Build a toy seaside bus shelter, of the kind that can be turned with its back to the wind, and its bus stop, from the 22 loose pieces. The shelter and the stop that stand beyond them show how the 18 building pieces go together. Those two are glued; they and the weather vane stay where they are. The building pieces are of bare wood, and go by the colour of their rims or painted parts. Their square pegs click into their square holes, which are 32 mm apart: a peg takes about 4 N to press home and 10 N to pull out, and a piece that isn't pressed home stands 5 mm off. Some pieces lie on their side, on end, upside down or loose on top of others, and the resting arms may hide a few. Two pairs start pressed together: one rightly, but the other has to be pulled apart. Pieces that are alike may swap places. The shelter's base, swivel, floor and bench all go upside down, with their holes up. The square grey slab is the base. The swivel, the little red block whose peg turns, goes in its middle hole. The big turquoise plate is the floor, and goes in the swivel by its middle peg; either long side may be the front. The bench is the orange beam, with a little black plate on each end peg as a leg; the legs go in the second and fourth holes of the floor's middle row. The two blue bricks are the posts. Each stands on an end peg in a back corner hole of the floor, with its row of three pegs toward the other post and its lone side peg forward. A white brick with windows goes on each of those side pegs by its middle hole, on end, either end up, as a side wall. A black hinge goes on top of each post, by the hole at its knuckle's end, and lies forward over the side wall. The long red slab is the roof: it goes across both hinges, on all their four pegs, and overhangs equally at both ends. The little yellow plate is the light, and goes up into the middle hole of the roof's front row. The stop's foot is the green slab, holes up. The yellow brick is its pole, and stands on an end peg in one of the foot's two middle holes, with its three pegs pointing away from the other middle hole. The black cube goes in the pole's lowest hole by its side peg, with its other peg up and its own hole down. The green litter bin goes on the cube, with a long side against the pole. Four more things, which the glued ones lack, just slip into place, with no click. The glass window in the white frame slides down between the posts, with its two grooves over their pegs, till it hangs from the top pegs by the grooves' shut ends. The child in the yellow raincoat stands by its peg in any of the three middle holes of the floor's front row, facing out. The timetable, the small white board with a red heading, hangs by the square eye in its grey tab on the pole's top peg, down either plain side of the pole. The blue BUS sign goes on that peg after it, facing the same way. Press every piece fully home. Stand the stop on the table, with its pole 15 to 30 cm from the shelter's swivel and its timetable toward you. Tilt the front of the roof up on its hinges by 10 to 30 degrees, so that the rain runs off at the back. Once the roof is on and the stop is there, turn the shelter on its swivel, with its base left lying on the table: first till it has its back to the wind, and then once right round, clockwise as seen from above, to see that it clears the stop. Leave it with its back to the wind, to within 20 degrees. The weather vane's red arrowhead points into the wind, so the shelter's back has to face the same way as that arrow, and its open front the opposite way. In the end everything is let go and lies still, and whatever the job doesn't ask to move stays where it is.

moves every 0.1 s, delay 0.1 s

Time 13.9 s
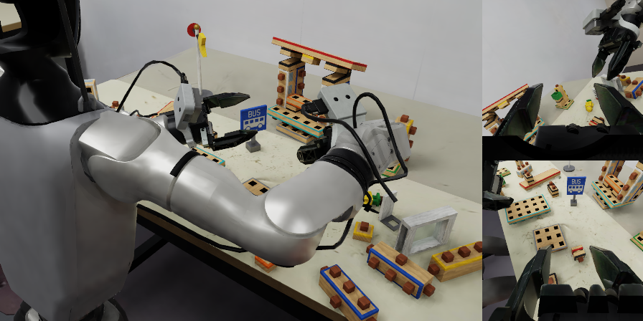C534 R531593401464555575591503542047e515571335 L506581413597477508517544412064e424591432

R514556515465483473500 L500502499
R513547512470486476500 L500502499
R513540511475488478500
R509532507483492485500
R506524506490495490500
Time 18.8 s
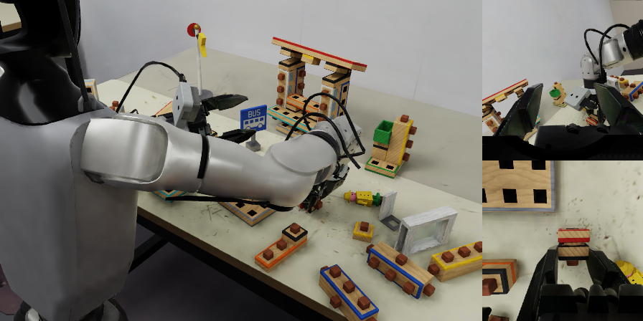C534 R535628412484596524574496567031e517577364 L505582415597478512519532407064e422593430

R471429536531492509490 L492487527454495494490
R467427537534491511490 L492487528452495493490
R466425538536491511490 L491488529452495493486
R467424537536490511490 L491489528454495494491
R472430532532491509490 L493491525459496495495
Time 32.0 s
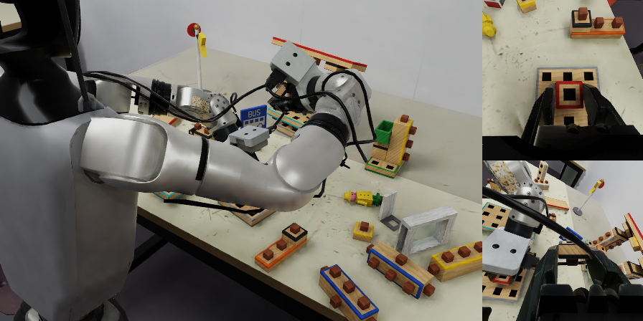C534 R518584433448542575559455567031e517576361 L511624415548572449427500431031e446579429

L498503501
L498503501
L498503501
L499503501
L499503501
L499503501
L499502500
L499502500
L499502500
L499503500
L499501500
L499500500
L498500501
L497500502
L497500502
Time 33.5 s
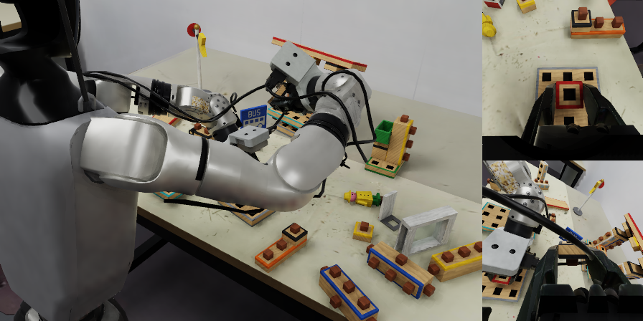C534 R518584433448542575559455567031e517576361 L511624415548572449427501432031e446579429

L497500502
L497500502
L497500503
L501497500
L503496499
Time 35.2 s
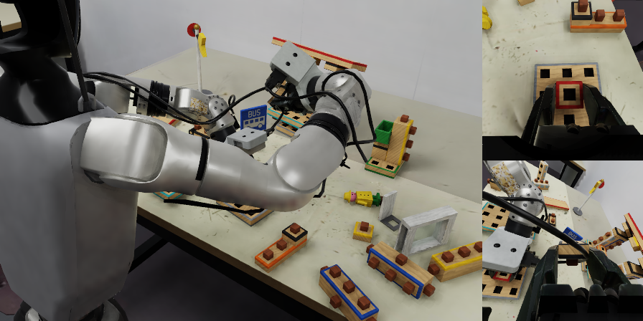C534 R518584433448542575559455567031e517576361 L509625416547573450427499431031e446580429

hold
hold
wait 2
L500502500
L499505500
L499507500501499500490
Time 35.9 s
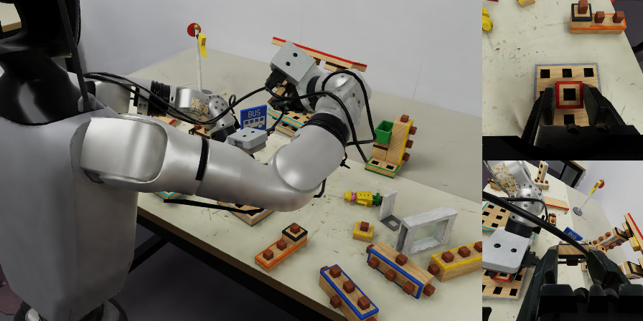C534 R518584433448542575559455567031e517576361 L510625415547572450427499431031e446580429

L498510501
L497509501
L497508501
L497507501
L497507501
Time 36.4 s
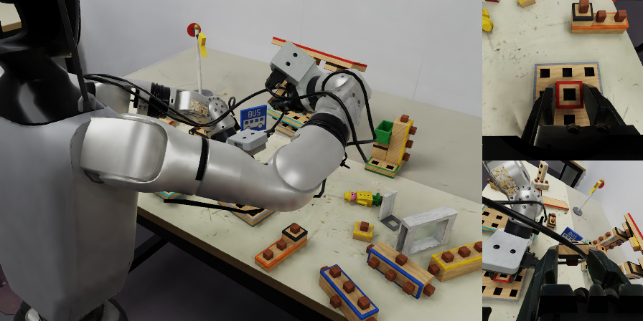C534 R518584433448542575559455567031e517576361 L510626415548572450427501431031e446581429

L497507501
L497507501
L497506501
L497506501
L497506500
L497506501
L497506501
L497506501
L497506501
L496508501501497503490
L496509501502495505490
L496508501501496505490
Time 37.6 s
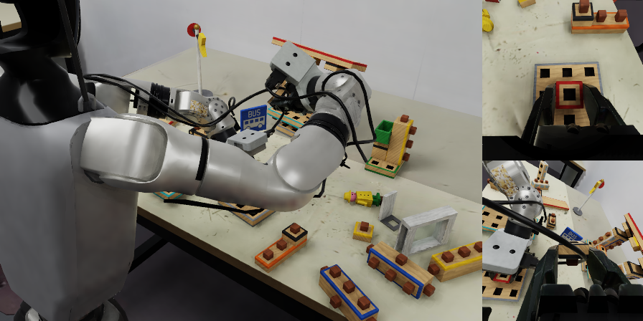C534 R518584433448542575559455567031e517576361 L510626415549572451428501430031e446581429

L496507501500498504490
L496506501500498503490
L496506500
L496506500
L496506501
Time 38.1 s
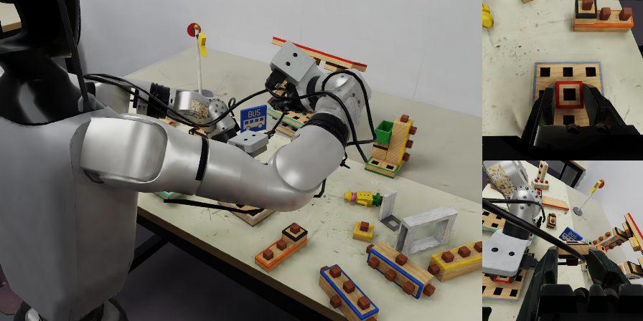C534 R518584433448542575559455567031e517576361 L510626415549573453429501429031e446581429

L496506501
L496506501
L496506501
L496506501
L496506501
L496506500
L496506500
L497502500500499502490
L498498500500500501490
L499495500
L501492500500501500490
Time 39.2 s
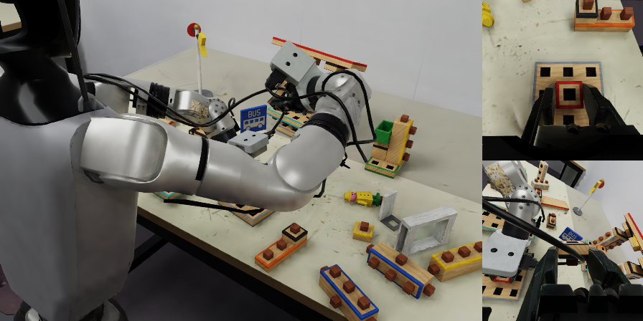C534 R518584433448542575559455567031e517576361 L510626415549574454430501429031e446581429

L501493500
L502493500
L502494500
L502494500
L502494500
L502494500
L502494500
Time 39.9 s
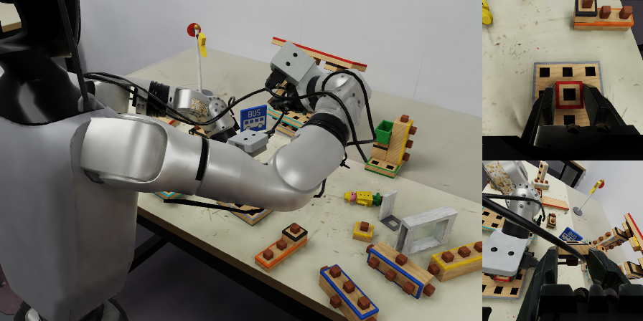C534 R518584433448542575559455567031e517576361 L510626416548575454430501429031e445580429

L502495499
L502497499
hold
hold
hold
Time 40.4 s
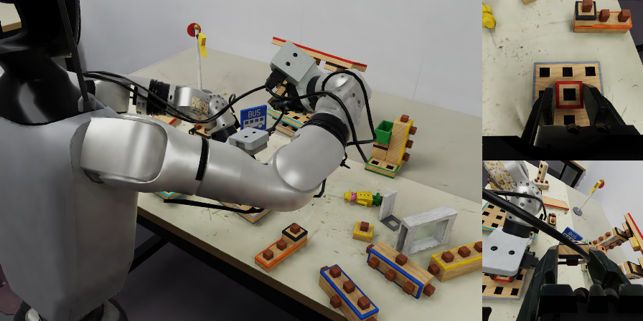C534 R518584433448542575559455567031e517576361 L510625416548574454430501429031e446580429

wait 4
L500502500
L500504499
L500504499500500499514
L499504500500500500514
L499504501500500500511
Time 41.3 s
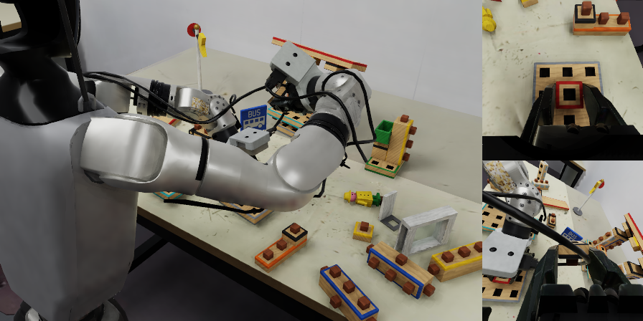C534 R518584433448542575559455567031e517576361 L511625415549574453429501430037e446580429

L498504502
L498503501
L498504500
L498503501
L494498506
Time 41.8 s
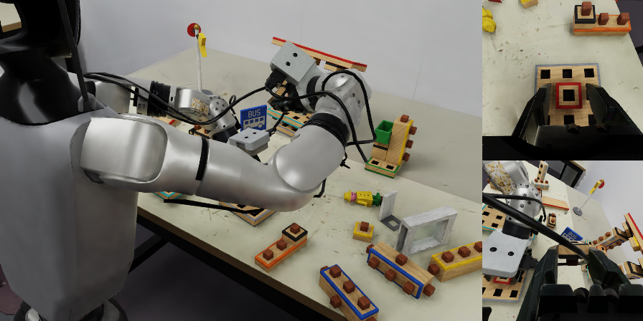C534 R518584433448542575559455567031e517576361 L511625415549573452429501429043e445580429

L489493511
L486488513
L485486511
L487486510
L489485508
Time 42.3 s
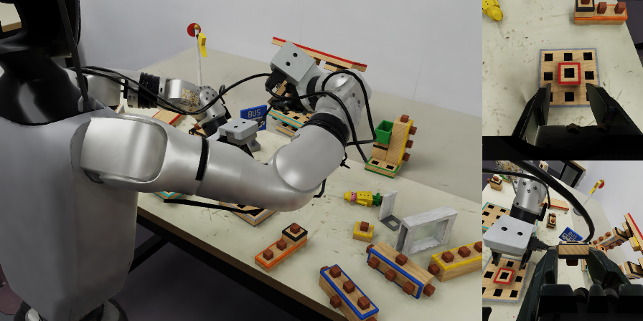C534 R518584433448542575559455567031e517576361 L505622421549574454430502429043e441578433

L494489503
L498493500
L501496498
L502496500
L502496500
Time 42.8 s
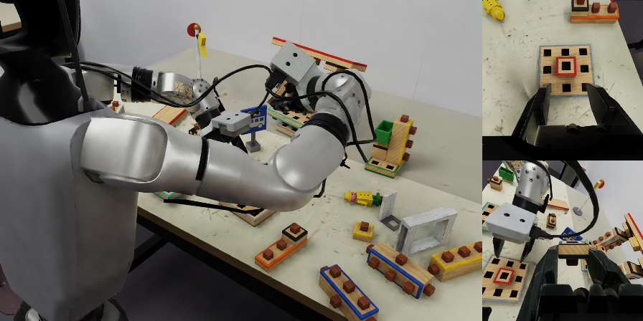C534 R518584433448542575559455567031e517576361 L502620423548574453429502429043e438577435

L501497500
L501497500
L501498500
hold
hold
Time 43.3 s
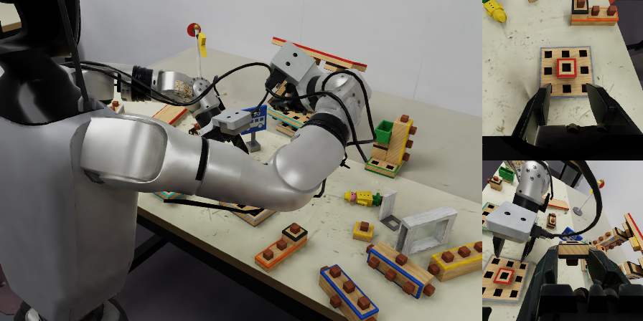C534 R518584433448542575559455567031e517576361 L503619423549574453429502429043e437576435

hold
L492490505
L484479509
R502507498504505499490 L476469511500502500506
R504513496508510498490 L474465509499504500506
R497518496517519494490 L477469508499503501500
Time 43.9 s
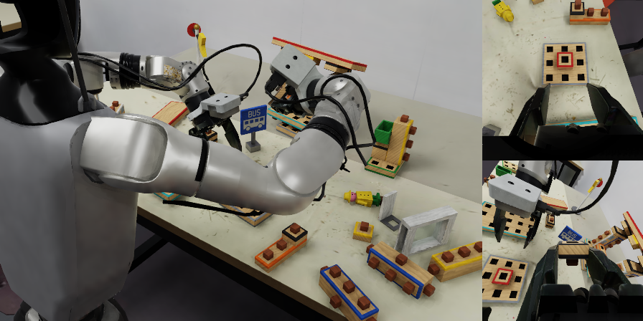C534 R519585433449541576561454565031e517577360 L498613427549574454430502429046e433573438

R489515500525526491490 L482475505499503501500
R482513501530529489490 L490487501
R482508502533531488490 L496495500
R485506501529528489490
R488508499524525489490
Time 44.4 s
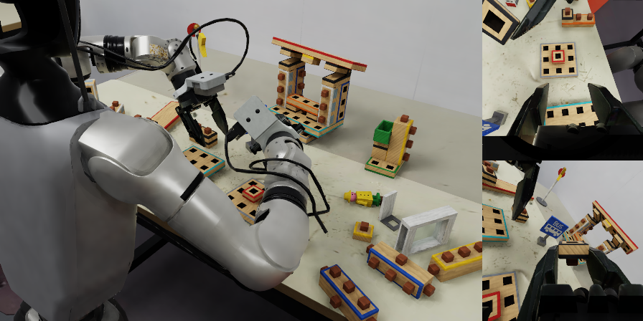C534 R514597432492511599573433513031e508592343 L491604429546574452427501431048e427568440

R491508498518519491490
R492510497513515493490
R494508497506508495490
R496507498501504498490
R497504498
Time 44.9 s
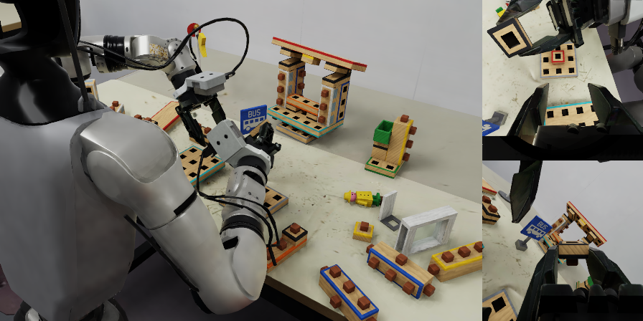C534 R512599432517488598564426480031e499601343 L491603429546574452427501431048e427568440

R496504498
R495503498
R495503499
R497502499
R498501499
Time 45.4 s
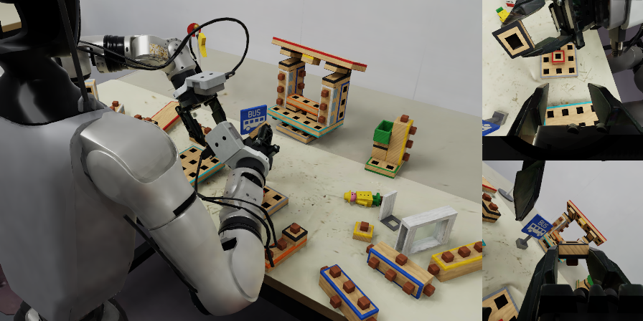C534 R511600432518489598564426480031e499601342 L491603430546574452427501431048e427568440

hold
hold
hold
hold
L505492504497493499500
L511484508494487499500
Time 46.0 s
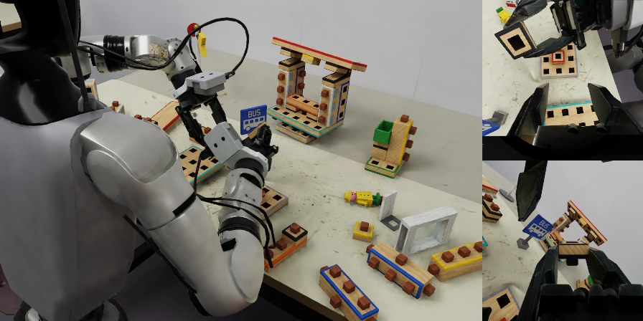C534 R511600431518489598564426480031e498601342 L491603430547574452428501431048e427568440

L518474513490479499500
L522468516489475499500
L521471514489476499500
L519477512490478499500
L516491505493486500500
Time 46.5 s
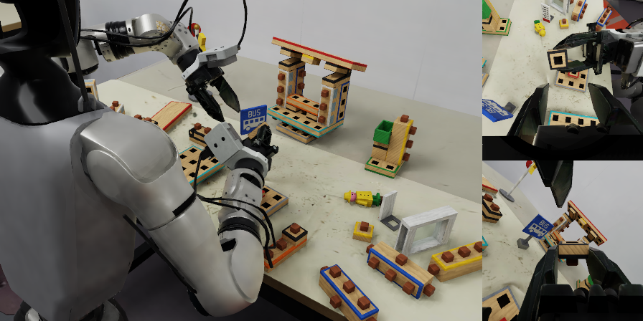C534 R511600431518489598564426480031e498601342 L498593435560568458449492414048e430565440

L515502499496492500500
L510504498499497500500
L504502499
hold
hold
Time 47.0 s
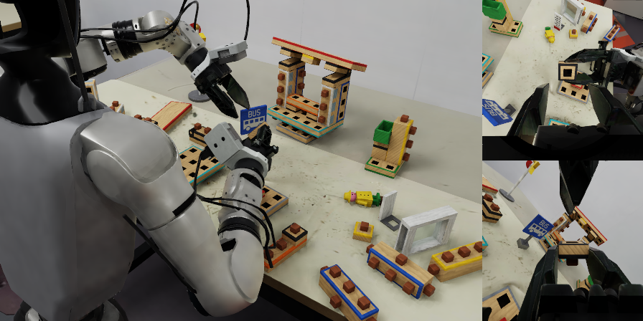C534 R511600431518489598564426480031e498601342 L503592435566565462460487409048e434565438

hold
L506507495500501500500
L513514491500503499500
L517518490
L517520493
L513517496
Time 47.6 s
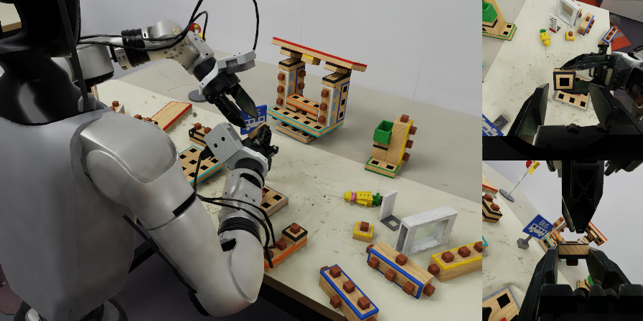C534 R511600431518489598564426480031e498601342 L508596431565563459458485411048e437568437

L510514498
L505508501
L502505501
L500503502502500501460
L500503501502500501460
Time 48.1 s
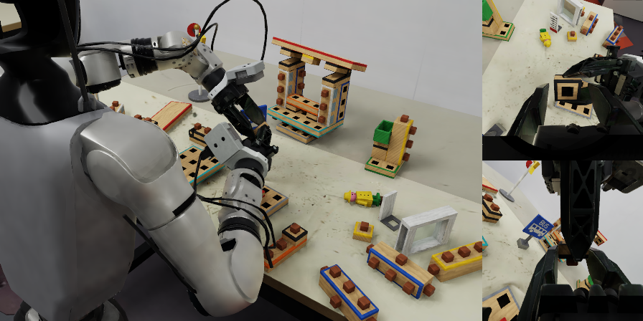C534 R511600431518489598564426480031e498601342 L511599430566563459458486410041e440570435

L500503501502500501465
L499502500502500501470
L499502500502500501470
L499502499501501501470
L500502500
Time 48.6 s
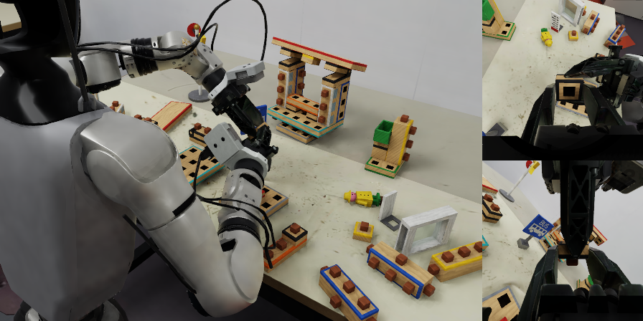C534 R511600431518489598564426480031e498601342 L511599430566564460459487410031e440570435

hold
hold
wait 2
R500500500
R501501500
R501500500500500500514
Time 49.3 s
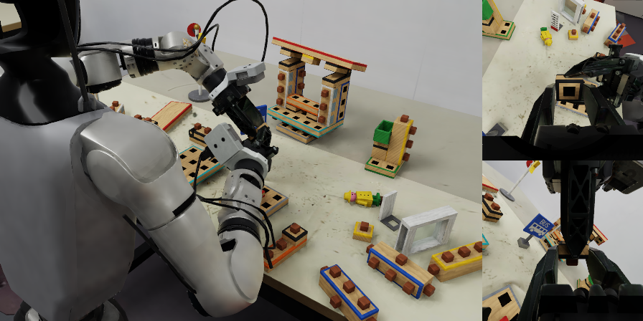C534 R511601431518489598564426480030e498601342 L512600430565564460458487410031e441570435

R501499500500500500511
R501499500500501500508
L501497499
L501497499
L501497500
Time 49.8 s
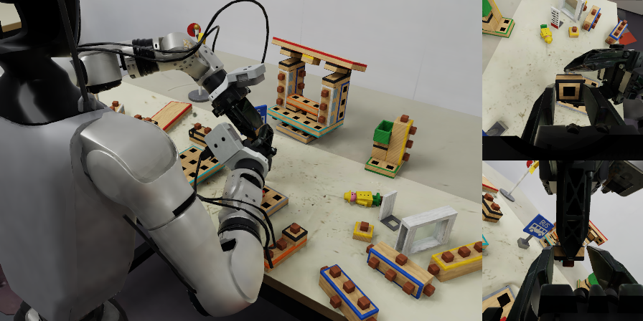C534 R511600431518489598564426480040e498601342 L511601430565566461458487410031e441570435

R498501490 L500498499
R496502480
R496503468500499500500 L489505504505502505490
R496500464500498500500 L478511509511505512490
R504500464495495504510 L459522516520509523490
